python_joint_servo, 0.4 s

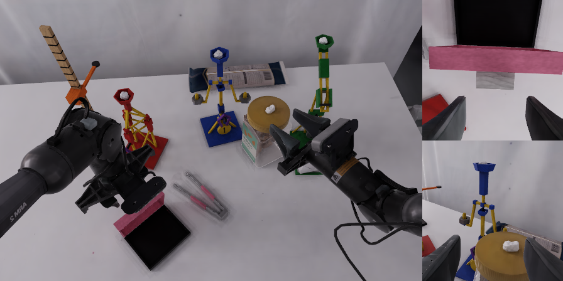R joints 14 94 -31 -30 -60 16, 387 -134 207, 83 56 -4, 56 -83 0, 54. L joints -26 93 -68 4 65 108, 298 184 130, 8 5 -100, -69 73 -2, 47. Camera 3 5 707, 58 1 -82, -4 -100 -4
right.servo_j([0.247, 1.639, -0.541, -0.518, -1.041, 0.277])
right.gripper.move(0.054)
left.servo_j([-0.454, 1.631, -1.186, 0.067, 1.129, 1.888])
left.gripper.move(0.047)

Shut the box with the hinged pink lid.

right.servo_j([0.245, 1.630, -0.527, -0.499, -1.061, 0.273])
left.servo_j([-0.461, 1.675, -1.134, 0.094, 1.040, 1.900])
left.gripper.move(0.048)
